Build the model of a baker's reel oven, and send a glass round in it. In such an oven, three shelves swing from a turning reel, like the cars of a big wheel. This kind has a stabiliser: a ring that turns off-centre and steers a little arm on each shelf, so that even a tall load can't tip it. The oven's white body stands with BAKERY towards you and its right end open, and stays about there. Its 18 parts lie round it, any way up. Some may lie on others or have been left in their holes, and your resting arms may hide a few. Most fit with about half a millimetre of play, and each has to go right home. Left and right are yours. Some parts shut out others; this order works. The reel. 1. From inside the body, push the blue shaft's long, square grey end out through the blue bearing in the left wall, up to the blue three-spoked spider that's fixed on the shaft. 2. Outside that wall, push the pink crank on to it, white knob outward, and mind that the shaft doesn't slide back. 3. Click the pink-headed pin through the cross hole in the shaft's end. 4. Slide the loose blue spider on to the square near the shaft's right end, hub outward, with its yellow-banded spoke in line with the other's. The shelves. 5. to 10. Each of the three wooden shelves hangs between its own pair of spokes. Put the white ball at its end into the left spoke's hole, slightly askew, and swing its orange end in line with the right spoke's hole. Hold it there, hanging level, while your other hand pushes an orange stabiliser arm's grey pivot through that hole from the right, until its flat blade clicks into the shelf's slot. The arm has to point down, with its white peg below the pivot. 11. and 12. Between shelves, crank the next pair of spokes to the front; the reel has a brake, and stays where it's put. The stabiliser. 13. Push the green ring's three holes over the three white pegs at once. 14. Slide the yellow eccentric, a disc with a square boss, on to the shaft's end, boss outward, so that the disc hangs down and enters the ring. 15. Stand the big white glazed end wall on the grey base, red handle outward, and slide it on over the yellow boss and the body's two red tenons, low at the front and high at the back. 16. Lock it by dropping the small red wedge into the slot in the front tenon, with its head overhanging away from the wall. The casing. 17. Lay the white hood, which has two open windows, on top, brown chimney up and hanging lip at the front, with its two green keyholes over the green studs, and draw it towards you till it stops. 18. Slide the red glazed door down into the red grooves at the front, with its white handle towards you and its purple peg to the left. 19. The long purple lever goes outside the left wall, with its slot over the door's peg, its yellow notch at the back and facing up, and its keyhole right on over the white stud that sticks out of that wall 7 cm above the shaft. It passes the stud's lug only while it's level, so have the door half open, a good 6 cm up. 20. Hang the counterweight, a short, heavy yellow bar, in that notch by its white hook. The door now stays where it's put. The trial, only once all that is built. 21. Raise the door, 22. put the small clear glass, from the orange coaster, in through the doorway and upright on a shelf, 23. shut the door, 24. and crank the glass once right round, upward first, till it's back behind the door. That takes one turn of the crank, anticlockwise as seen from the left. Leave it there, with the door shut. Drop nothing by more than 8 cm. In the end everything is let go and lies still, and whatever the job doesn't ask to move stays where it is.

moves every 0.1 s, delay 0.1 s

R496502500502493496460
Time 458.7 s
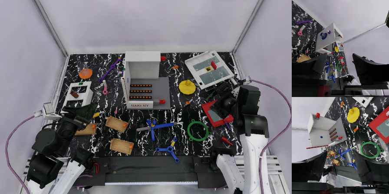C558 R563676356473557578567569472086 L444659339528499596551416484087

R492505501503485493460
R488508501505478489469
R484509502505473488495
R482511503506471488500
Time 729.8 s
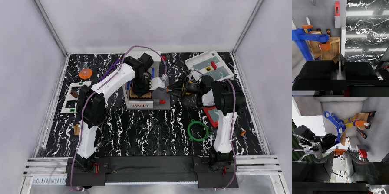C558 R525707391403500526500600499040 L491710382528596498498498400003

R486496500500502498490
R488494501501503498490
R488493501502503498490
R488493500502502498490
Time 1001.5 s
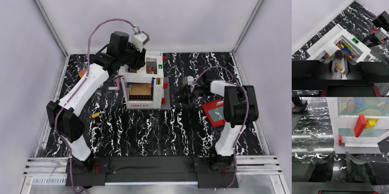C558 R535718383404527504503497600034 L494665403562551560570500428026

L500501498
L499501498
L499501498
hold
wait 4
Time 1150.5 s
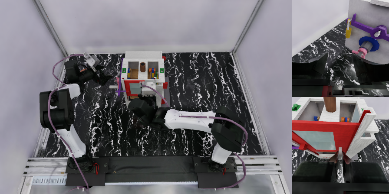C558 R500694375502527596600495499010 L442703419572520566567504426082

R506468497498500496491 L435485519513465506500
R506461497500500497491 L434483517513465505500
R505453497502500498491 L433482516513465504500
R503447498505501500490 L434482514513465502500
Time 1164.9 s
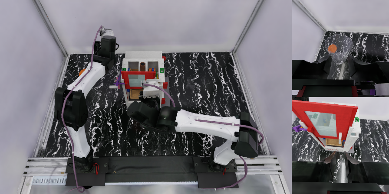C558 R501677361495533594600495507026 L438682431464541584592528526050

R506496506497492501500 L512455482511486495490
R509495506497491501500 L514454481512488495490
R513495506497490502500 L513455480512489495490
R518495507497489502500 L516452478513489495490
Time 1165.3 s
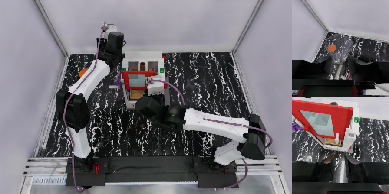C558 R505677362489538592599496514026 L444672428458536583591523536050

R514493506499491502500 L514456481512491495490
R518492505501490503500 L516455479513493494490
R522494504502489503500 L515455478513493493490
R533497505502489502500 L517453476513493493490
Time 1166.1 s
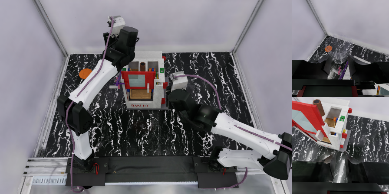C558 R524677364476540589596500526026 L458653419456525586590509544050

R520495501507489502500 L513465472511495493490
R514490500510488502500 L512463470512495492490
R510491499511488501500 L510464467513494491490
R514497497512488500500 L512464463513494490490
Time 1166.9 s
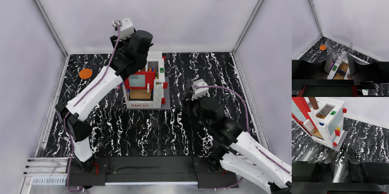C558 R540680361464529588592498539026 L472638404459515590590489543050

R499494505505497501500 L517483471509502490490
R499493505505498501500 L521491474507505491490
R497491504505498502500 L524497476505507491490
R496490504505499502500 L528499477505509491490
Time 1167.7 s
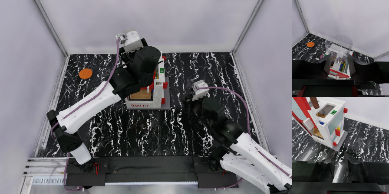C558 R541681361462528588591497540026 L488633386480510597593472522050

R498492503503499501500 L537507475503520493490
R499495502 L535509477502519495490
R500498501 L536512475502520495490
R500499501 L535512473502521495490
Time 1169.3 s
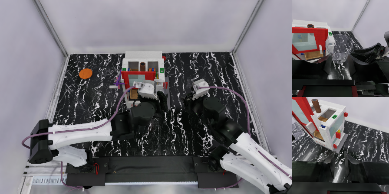C558 R540678362461525589591497541026 L513664356540509591589474463050

L501524493504502502490
L498536494504501504490
L497532495503501504490
L495530499503499504490
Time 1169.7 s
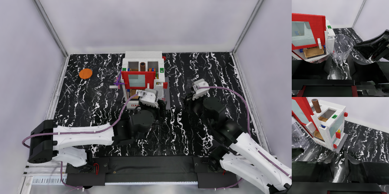C558 R540678362461525589591497541026 L512673353542510590590480460050

L494531502504497504490
L491540504504496506490
L492537504503496507490
L489536509503495507490
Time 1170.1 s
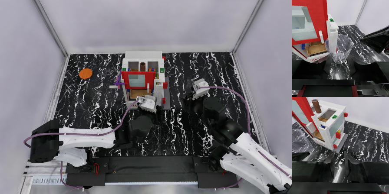C558 R540678362461525589591497541026 L509683353541511591591487461050

L485531515504493505490
L480536519504491506490
L482532518503491505490
L478527522505489503490
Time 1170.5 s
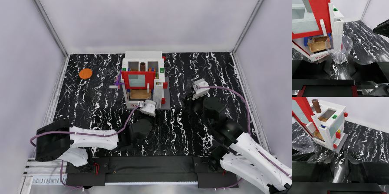C558 R540678362461525588591497541026 L506694356536512593593496464050

L477519524506487500490
L474518527507485499490
L475516525506486499490
L477513517506489497490
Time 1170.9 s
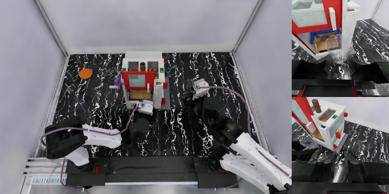C558 R540678362461525588591497541026 L499701363525510596597502475050

L480510511505491496490
L482509507504492496490
L484509506504493497490
L485509506503494498490
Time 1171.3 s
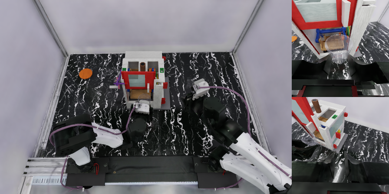C558 R540678362461525588591497541026 L495704366518505598598501482050

L485510505502494499490
L486510504502495499490
L487509504502495499490
L487511504502495499490
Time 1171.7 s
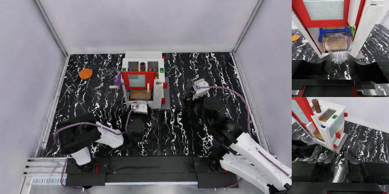C558 R540678362461525588591497541026 L492705367514503599599500486050

L489510503501496500490
L491508502
L493506501
L494506501
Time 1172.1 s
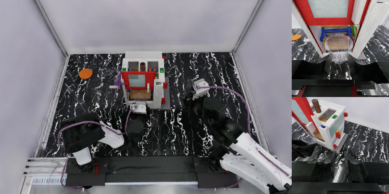C558 R540678362461525588591497541026 L491706368512501599599499488050

L494507500
L494507500
L494507500
L496506501
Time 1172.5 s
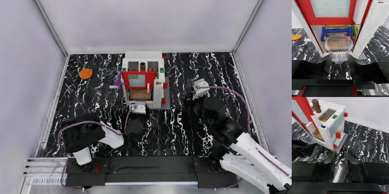C558 R540678362461525588591497541026 L490706368511501599599499489050

L498503501
hold
hold
hold
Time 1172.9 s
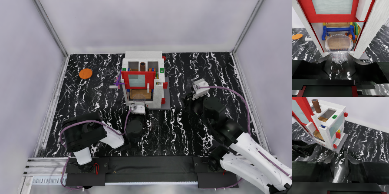C558 R540678362461525588591497541026 L489707368510501599600499490050

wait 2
L505504506497503500490
L509508513494506501490
L509504523496506500490
L512496529498505498490
L514490529500504496490
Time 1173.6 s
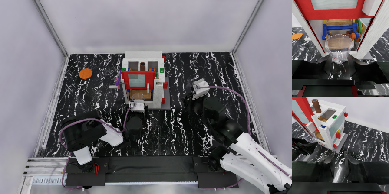C558 R540678362461525588591497541026 L487710372510505599599502490050

L515491527501503496490
L512495524500503498490
L510497523
L510495517
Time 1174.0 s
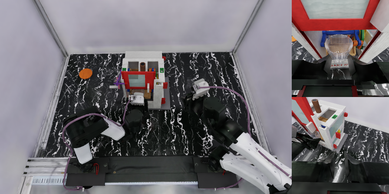C558 R540678362461525588591497541026 L487709380509505599600500491050

L510494516500502498490
L511495514
L511495514
L509495512
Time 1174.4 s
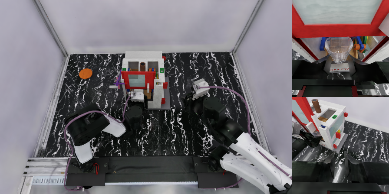C558 R540678362461525588591497541026 L487709384509505599600500491050

L509495511501502498490
L509495512
L509495513501501498490
L509493513501501497490
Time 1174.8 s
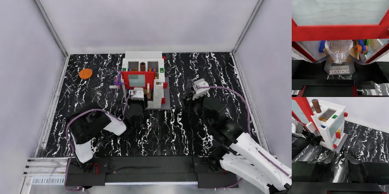C558 R540678362461525588591497541026 L487710387508506599600500492050

L509491510502501497490
L509491507501502497490
L509492505501502498490
L509492504501502498490
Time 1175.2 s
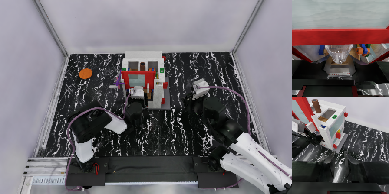C558 R540678362461525588591497541026 L487710388507506600600500493050

L509492504501502498490
L509492504501502498490
L508493504501502498490
L506496502
L503499501
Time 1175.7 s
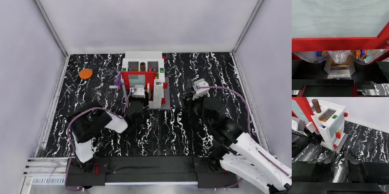C558 R540678362461525588591497541026 L489708389509504600600498491050

hold
hold
hold
hold
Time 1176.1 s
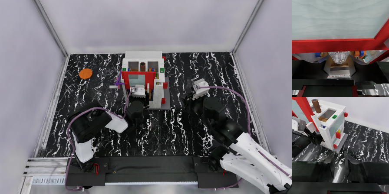C558 R540678362461525588591497541026 L489708390509505599600499491050

L500499501501500499490
L501499502501500498490
L501501503
L500502503
L500503502
L500503501502500498490
L500503500
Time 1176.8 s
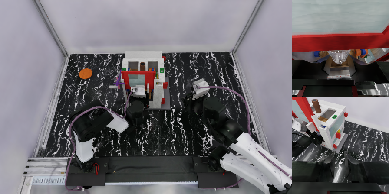C558 R540678362461525588591497541026 L489711390509506599600500491050

L500503499501500498490
hold
hold
hold
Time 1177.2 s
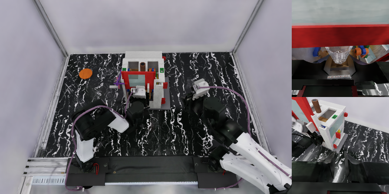C558 R540678362461525588591497541026 L489712390509506599600500491050

hold
L500500499501500499514
L501500500500500500514
L500501500499500501513
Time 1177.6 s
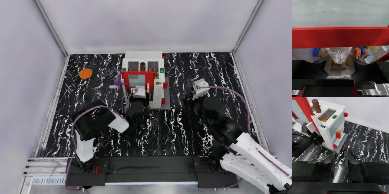C558 R540678362461525588591497541026 L489711391509504599600498491056

L500504499
L500505499
L500505499498500503500
L500505499498500503500
L500505499498500503500
L500504499
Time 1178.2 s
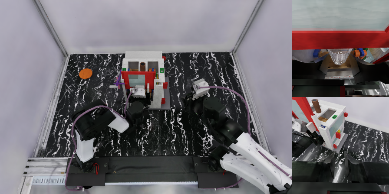C558 R540678362461525588591497541026 L490711391509504599600497491063

L500504500
L500502500
hold
hold
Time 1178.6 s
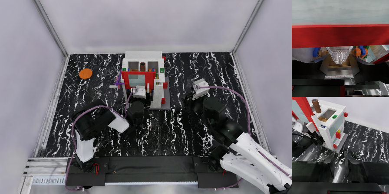C558 R540678362461525588591497541026 L489712391509506599600499491063

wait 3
L495498494501497499500
L491496488502495498500
L488500476500495499500
L488504464498496500500
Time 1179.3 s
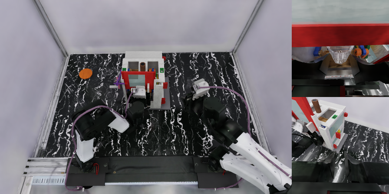C558 R540678362461525588591497541026 L489712390508506600600500492063

L490512456494500501500
L492518455490504503500
L492525459488505504500
L488532460484507504480
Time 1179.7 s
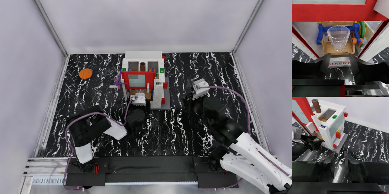C558 R540678362461525588591497541026 L489713378511510599599499489063

L486536459481509503480
L486532466483508503485
L486531465481509501500
L486534463478510499500
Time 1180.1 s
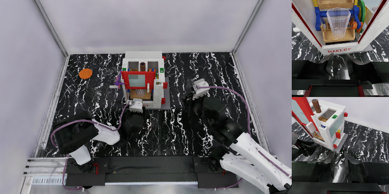C558 R540678362461525588591497541026 L487718369518523596598498482043

L479535462475509495500
L474531463474507490500
L472527472475503486500
L470525480476499484500
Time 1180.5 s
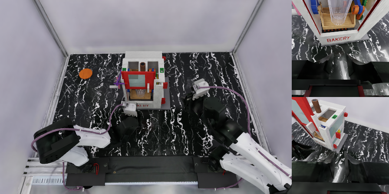C558 R540678362461525588591497541026 L483722360529538588596485475043

R506504500498505501500 L472523487477497483500
R512507501497510502500 L476521489478496482500
R512507504493517503509 L481518491480496482500
R509508506490521504509 L485515492483496483500
